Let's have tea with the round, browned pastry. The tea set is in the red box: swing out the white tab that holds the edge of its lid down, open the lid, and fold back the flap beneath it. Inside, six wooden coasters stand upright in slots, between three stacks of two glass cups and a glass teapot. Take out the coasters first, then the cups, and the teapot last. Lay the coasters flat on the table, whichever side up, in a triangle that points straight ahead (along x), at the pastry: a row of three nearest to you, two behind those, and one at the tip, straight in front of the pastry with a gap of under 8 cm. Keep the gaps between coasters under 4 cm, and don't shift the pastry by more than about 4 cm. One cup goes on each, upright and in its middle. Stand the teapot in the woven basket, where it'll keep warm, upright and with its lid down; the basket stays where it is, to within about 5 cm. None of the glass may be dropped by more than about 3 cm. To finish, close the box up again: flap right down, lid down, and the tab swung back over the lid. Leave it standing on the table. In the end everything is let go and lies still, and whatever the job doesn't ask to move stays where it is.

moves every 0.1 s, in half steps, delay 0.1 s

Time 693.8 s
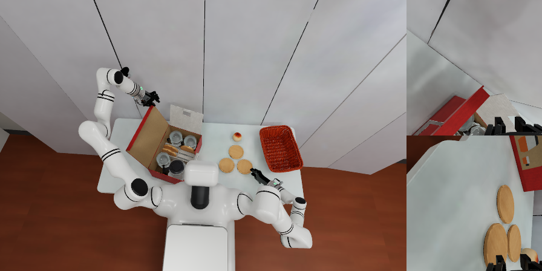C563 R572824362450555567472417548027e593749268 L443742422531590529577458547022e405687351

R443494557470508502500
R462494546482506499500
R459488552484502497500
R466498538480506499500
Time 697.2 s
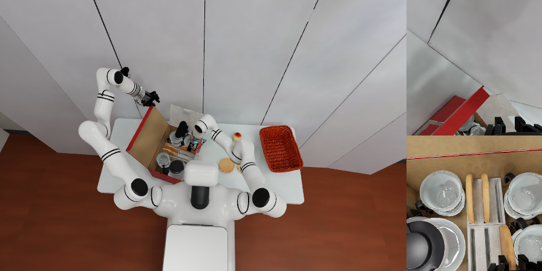C563 R481811391475597508532500595021e542729350 L443742422531590529577458547022e405687351

hold
hold
R500502500500500500479
R500502500500500500479
R500500500500500500490
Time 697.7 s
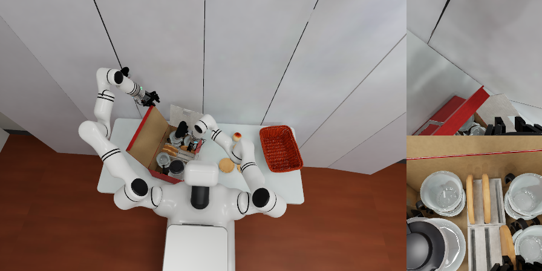C563 R481811391475597508532500595007e542729350 L443742422531590529577458547022e405687351

R500500500500500500494
R500500500500500500494
R500500500500500500494
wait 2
R500476500
R502452500
R500424502
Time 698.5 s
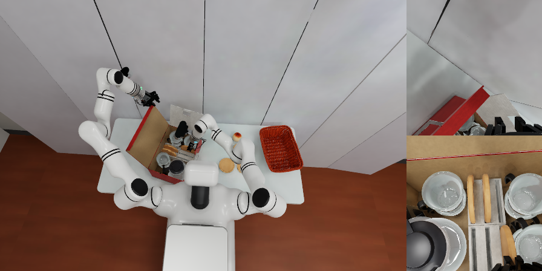C563 R481806390475597508532501595007e542727351 L443742422531590529577458547022e405687351

R500410502
R500408504
R504412504504498500494
R518432503508490504494
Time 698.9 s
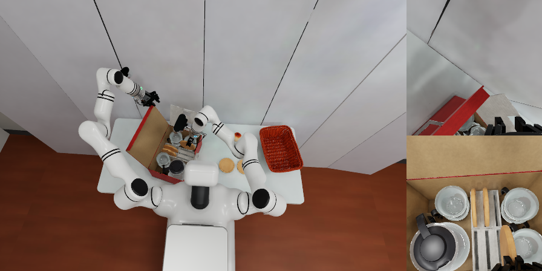C563 R482791390475597508532501595007e545722353 L443742422531590529577458547022e405687351

R530452502512482507494e567498512
R564472500519472513494e610526502
R584476499525464517494
R606504500527460519494
